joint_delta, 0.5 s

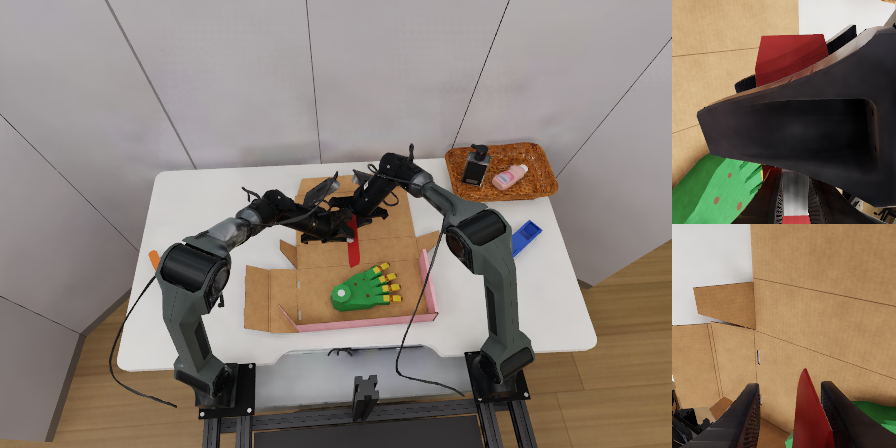R joints 26 125 -98 34 66 7, 354 2 136, -18 54 -82, 7 -83 -55, 33. L joints -25 109 -67 -62 47 16, 313 -3 163, 2 -73 -68, 1 -68 73, 13. Camera -147 23 1051, 48 0 -88, -4 -100 -2

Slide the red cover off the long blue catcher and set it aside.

R500509494502514506467 L500499503497496502487
